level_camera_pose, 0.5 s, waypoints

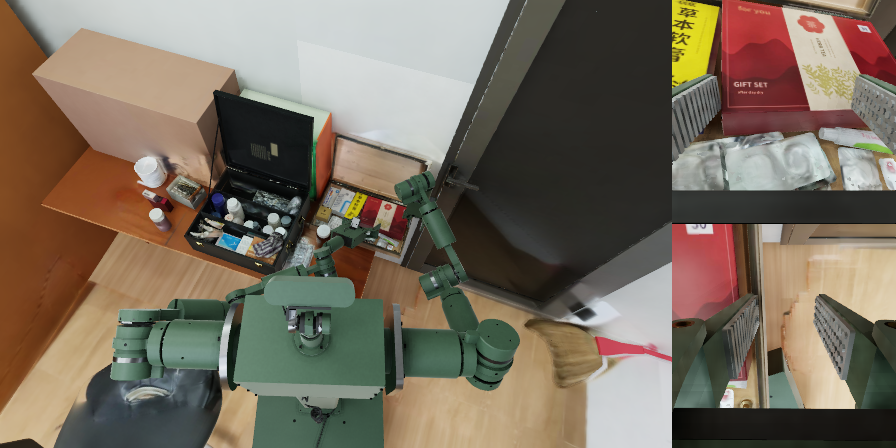R 333 1345 734, 8 99 6, 93 -5 -36, 41. L 152 1345 748, 53 55 64, 84 -24 -48, 85. Camera 1395, 1 88 48, 100 -2 0
R583836433508599506593495464041 L538836437553555564584476452085

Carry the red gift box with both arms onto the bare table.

R583836434507599507593496465040 L538838437552555565585476452085
